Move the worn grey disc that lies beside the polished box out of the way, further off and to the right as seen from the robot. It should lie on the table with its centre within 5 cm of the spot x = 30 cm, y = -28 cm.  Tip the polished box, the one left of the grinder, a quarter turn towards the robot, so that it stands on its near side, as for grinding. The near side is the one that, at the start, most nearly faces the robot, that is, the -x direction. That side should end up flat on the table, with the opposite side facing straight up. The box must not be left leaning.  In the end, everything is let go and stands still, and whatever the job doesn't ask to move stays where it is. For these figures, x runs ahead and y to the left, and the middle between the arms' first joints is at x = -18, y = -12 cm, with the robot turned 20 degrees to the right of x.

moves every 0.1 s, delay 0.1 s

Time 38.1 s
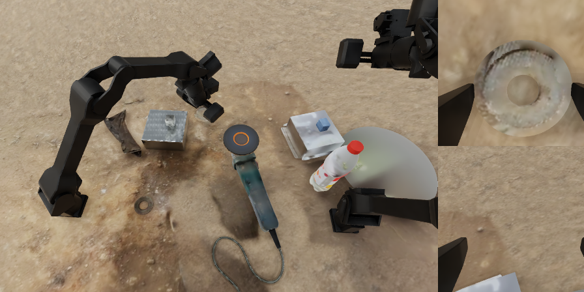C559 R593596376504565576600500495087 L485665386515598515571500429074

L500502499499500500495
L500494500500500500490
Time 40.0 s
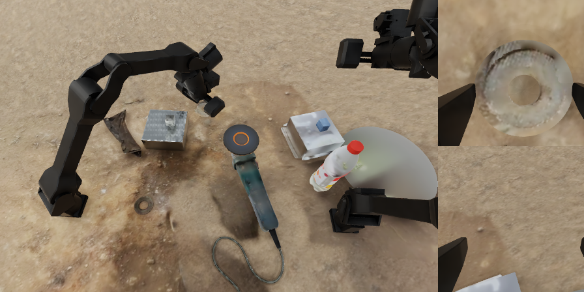C559 R593596376504565576600500495087 L486658389517597517571500429072

L522495571518493483500
L518491566518493484500
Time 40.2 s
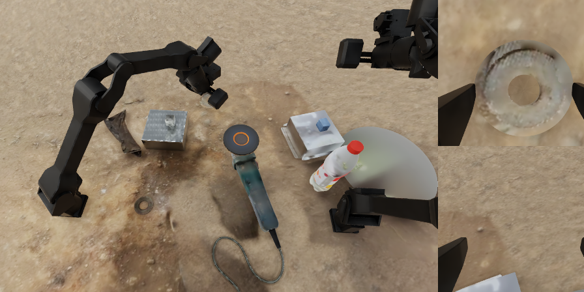C559 R593596376504565576600500495087 L491658401526592529574500433072

L511492545512495489500
L504497519505498495500
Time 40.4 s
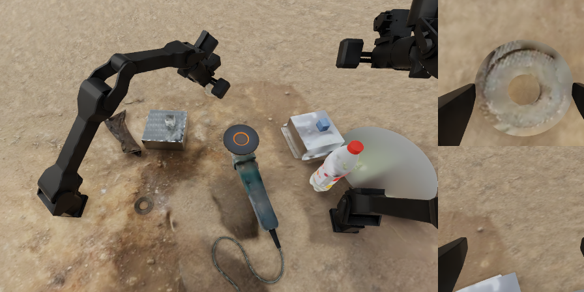C559 R593596376504565576600500495087 L493657414534585540577500436072

L502501503
L501502499
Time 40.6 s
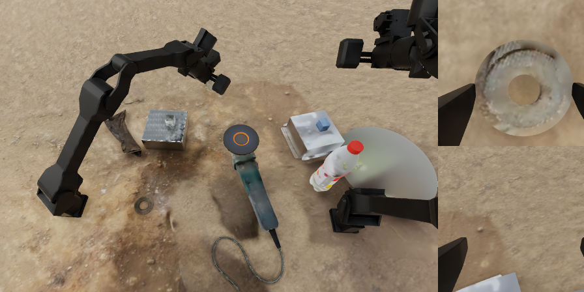C559 R593596376504565576600500495087 L494657417535583543578500437072

hold
hold
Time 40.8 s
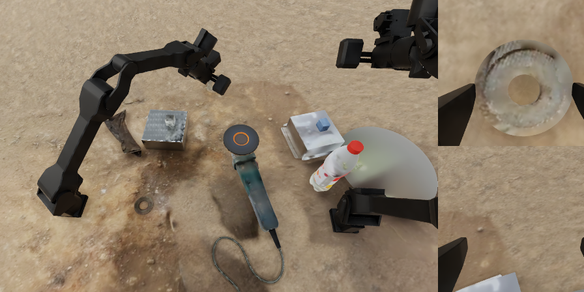C559 R593596376504565576600500495087 L494657417535583543578500437072

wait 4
L501502500500500500508
L501505501
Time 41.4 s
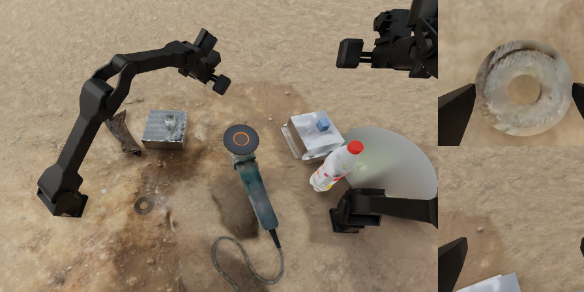C559 R593596376504565576600500495087 L494657417535583543578500437072

L500509503
L500510504500500500508
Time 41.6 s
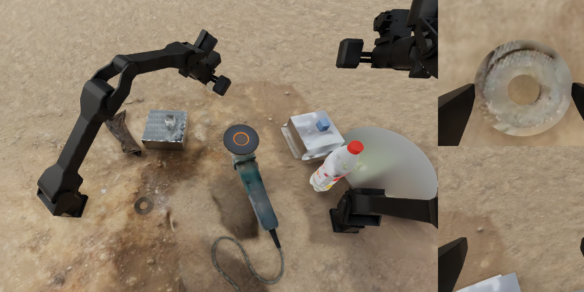C559 R593596376504565576600500495087 L494658417535583543578500437073

L501510504
L501510503
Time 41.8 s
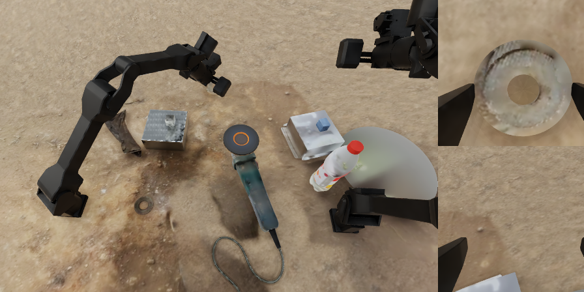C559 R593596376504565576600500495087 L495660417535583543578499437073

L500508503
L500507501
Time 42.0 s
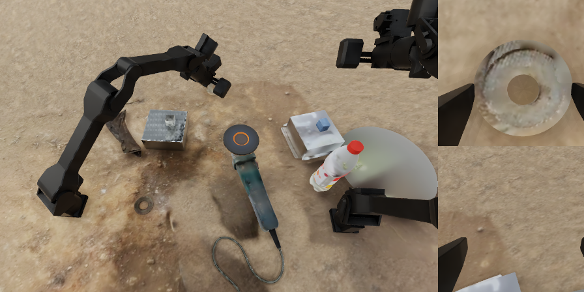C559 R593596376504565576600500495087 L495662418536583543578499437073

L500506501
L500505500
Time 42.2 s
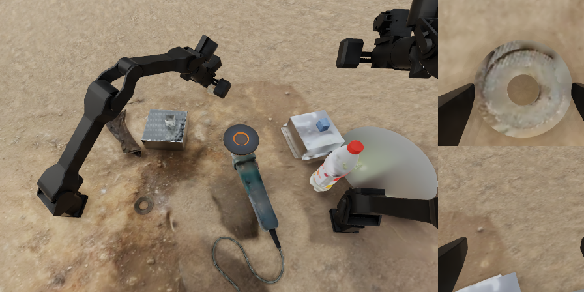C559 R593596376504565576600500495087 L495663418536583543578499437073

L499504500500500501514
L499503500500500501512
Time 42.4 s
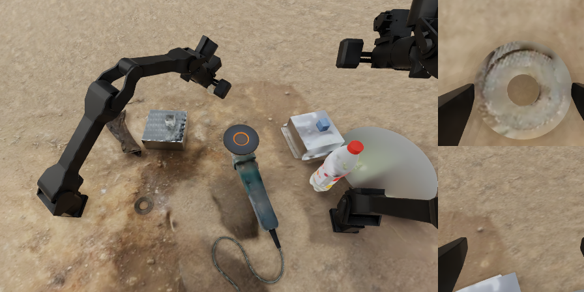C559 R593596376504565576600500495087 L495663418536583543578499437076

L499502500500500501507
hold
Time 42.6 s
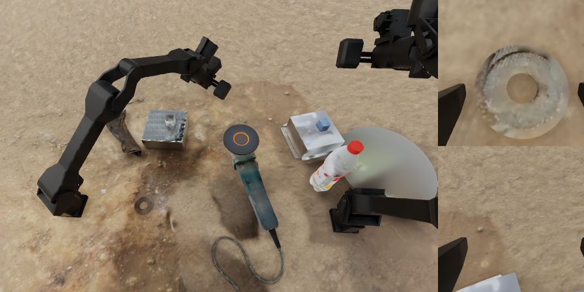C559 R593596376504565576600500495087 L495664418535583543578499437087

hold
hold
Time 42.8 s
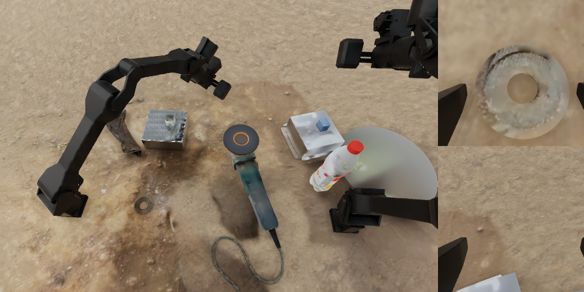C559 R593596376504565576600500495087 L495664418535583543578500437086

hold
L500494500
L500488501
L499484498
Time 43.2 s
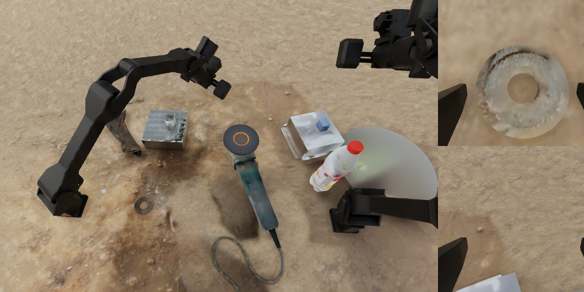C559 R593596376504565576600500495087 L495663418535583543578500437086

L498483496
L497484495
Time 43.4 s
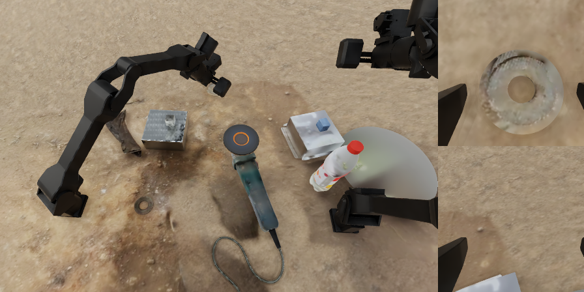C559 R593596376504565576600500495087 L495661418535583543578500437086

L496486495
L496485496
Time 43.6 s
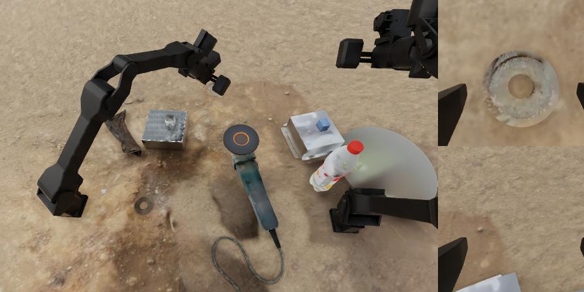C559 R593596376504565576600500495087 L494657417535583543578500437086

L498489497
L498496499
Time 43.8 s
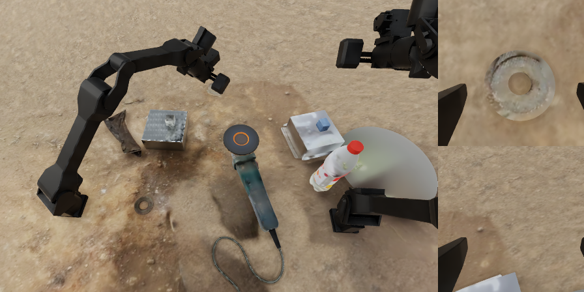C559 R593596376504565576600500495087 L493655416535583543578500437086

hold
hold
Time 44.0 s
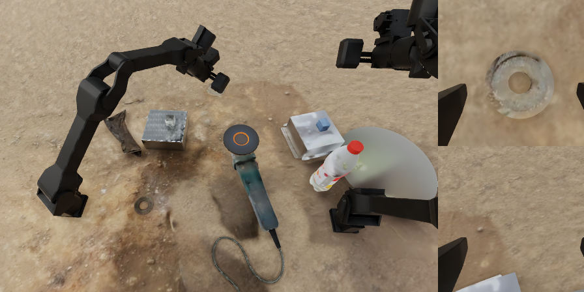C559 R593596376504565576600500495087 L493654416535583543578500437086

L501498500
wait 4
L498499497498499500500
L493497487494496501500
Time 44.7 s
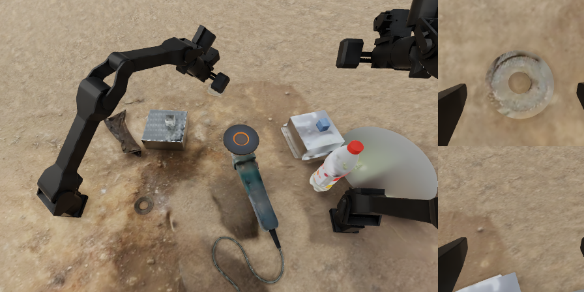C559 R593596376504565576600500495087 L493654416535583543578500437086

L487491475490492501500
L479488463485488503500
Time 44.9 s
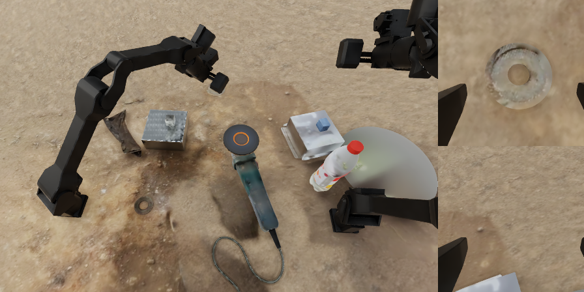C559 R593596376504565576600500495087 L491653413533586540580498440086

L472485452482486504500
L466481445480483505500
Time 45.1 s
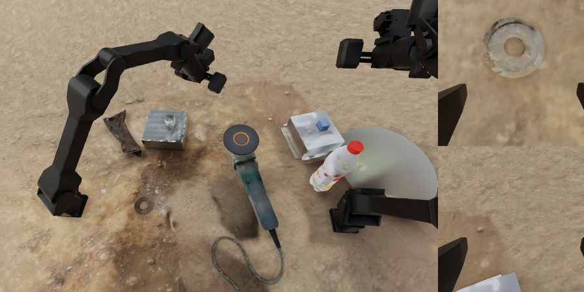C559 R593596376504565576600500495087 L487650405528590533585493448086

L462479441480481507500
L458477438480480509500
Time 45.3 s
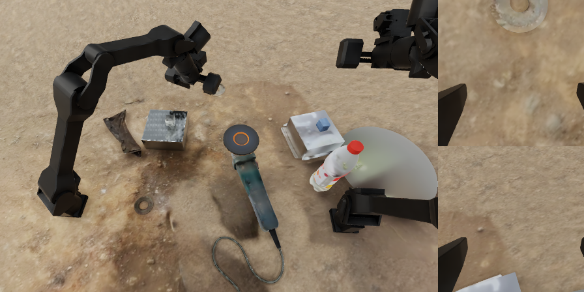C559 R593596376504565576600500495087 L480645393520595523591490460086

L457477439482481510500
L459478444485482510500
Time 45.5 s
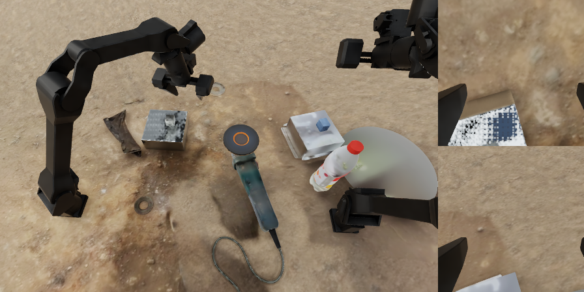C559 R593596376504565576600500495087 L472640381511599513596492474086

L464481452488485509500
L472485464492489507500
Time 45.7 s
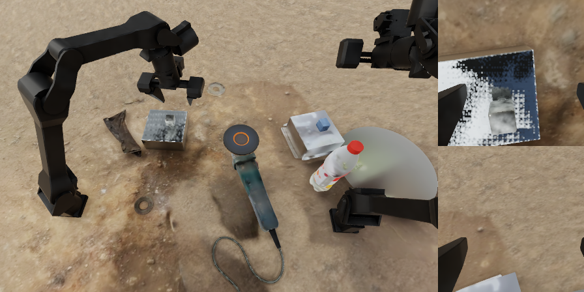C559 R593596376504565576600500495087 L464635370504600504599497487086

L482491478495493505500
L493496491498497502500
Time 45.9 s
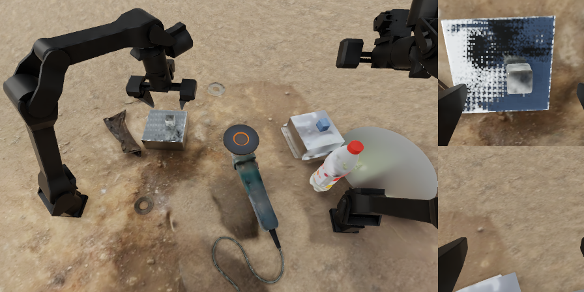C559 R593596376504565576600500495087 L459632363499600499600501493086

L499500498
hold
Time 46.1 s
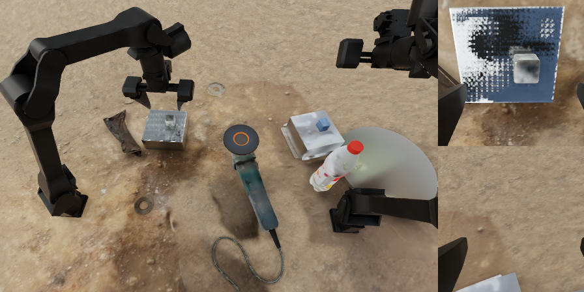C559 R593596376504565576600500495087 L458632362498600498600502495086

hold
hold
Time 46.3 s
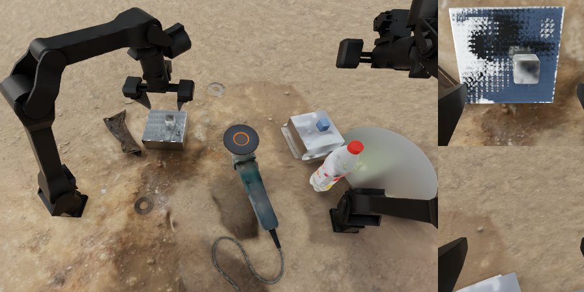C559 R593596376504565576600500495087 L458632362498600498600502495086

hold
L501502500499500500495
L502504500497500500495
L502509499494500500490
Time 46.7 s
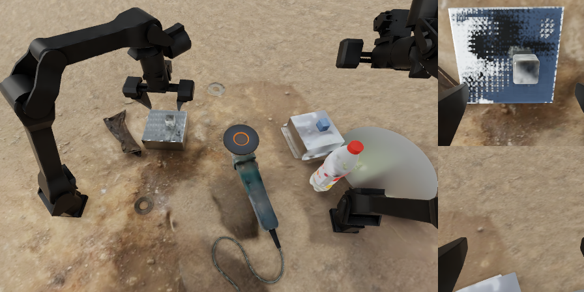C559 R593596376504565576600500495087 L458632362498600497600502495080

L502512498493500500493
L503513497493500501490
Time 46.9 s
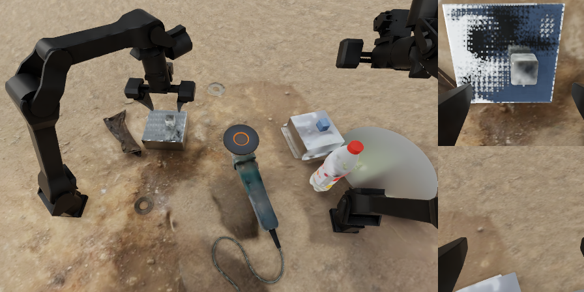C559 R593596376504565576600500495087 L459634362498600493600502495072

L503513498492500501495
L503513498492500501490
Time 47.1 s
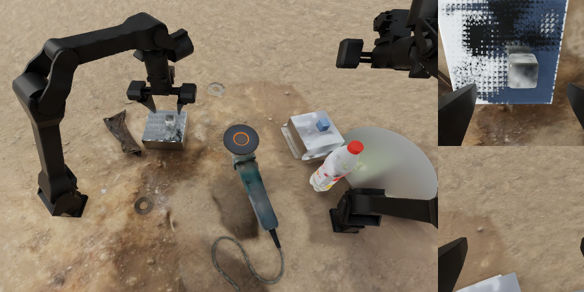C559 R593596376504565576600500495087 L459637361498599488600502496065

L502513497492500501492
L502512498493500500490
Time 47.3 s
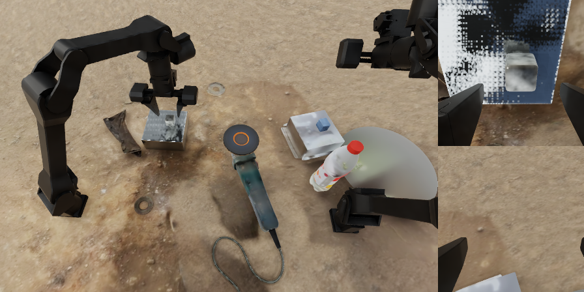C559 R593596376504565576600500495087 L460639361497599484600502495059

L501510498493500500491
L501509500494500500500
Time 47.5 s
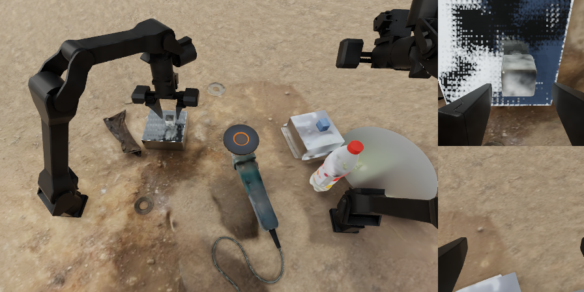C559 R593596376504565576600500495087 L460641361498598478600501495047

L500509499495500501500
L500509500495500501495
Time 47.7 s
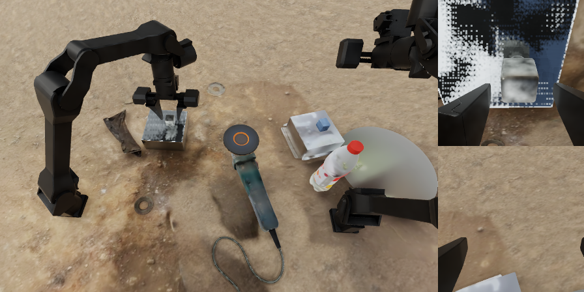C559 R593596376504565576600500495087 L460643361497597474600501496048

L500509499494500501495
L500507499495500500500
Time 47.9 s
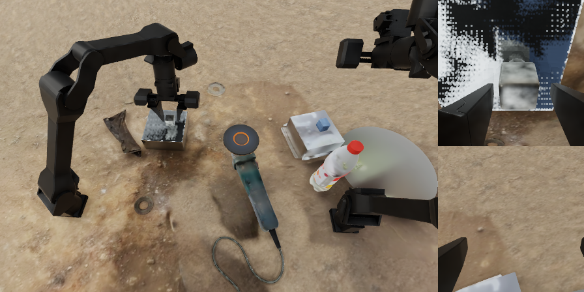C559 R593596376504565576600500495087 L461645360497596471600502496042

L500506500497500500500
L500503500499500500495
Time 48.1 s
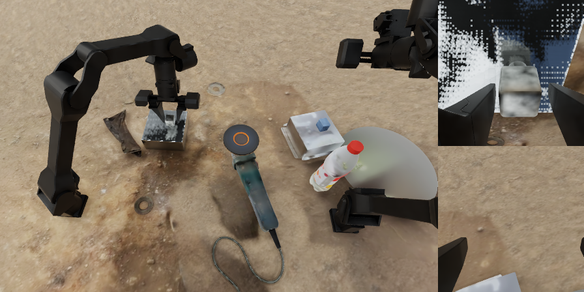C559 R593596376504565576600500495087 L460646360497595468600502496041

L500501499499500500495
L499500500499500500490
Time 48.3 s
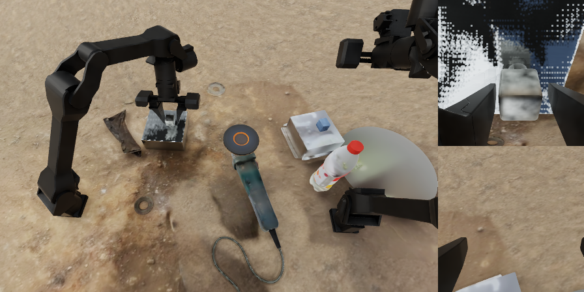C559 R593596376504565576600500495087 L460647360497594467600502496036

L499500500500500500490
L500501500500501501495
